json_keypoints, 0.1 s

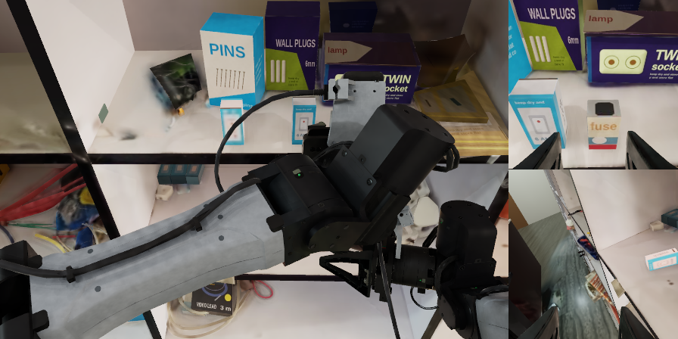R 287 -74 179, 23 96 -14, 91 -26 -32, 40. L 349 -68 369, 97 3 -25, 4 -100 1, 42. Camera -80 1 728, 70 7 -71, 7 -100 -3
{"right": {"points": [259.9, -189.4, 195.7, 259.8, -66.0, 188.1, 314.5, -81.7, 169.2]}, "left": {"points": [233.0, -71.5, 398.5, 350.2, -98.5, 368.9, 348.0, -36.6, 368.4]}}

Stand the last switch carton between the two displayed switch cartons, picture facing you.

{"right": {"points": [299.0, -153.9, 157.4, 279.2, -32.3, 127.5, 354.9, -52.9, 105.0]}, "left": {"points": [223.0, -49.5, 408.5, 339.3, -79.4, 377.9, 338.5, -17.0, 377.4]}}
